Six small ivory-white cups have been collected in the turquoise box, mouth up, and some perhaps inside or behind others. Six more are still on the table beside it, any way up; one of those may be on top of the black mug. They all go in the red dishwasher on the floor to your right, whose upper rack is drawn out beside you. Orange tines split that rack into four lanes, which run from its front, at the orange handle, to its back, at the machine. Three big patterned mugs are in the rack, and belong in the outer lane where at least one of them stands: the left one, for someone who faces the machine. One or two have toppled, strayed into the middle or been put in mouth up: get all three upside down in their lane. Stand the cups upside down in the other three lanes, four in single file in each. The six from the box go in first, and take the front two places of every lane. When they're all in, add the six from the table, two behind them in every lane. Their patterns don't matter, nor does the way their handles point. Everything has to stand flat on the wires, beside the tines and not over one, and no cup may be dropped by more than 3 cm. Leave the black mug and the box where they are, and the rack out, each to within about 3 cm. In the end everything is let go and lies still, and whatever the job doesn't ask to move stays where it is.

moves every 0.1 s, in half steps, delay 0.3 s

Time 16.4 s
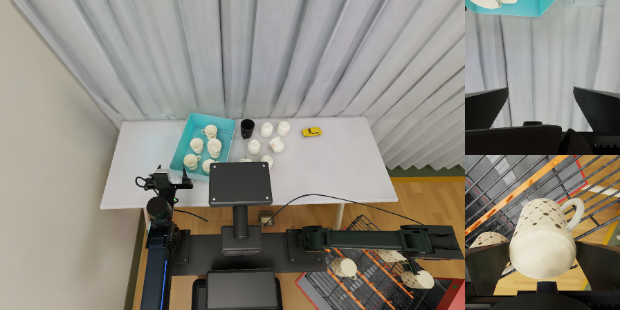C563 R689770262517599502491499600075 L444681335499508600400501499085

R496520499
R496514499
R496510499
R496508497
R496508497
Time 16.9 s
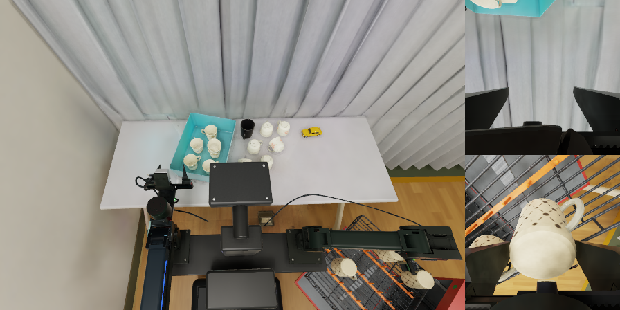C563 R690773262517599502491499600075 L444681335499508600400501499085

R496506499
R498504500
hold
hold
hold
